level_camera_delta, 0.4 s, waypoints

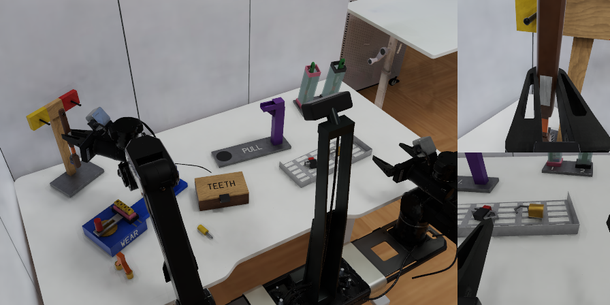R 425 809 948, -51 3 86, 86 0 51, 97. L -417 713 922, -95 -11 29, 29 -1 96, 17. Camera 922, -1 65 76, 100 1 0

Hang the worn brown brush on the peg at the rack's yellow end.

L475530486498503498486
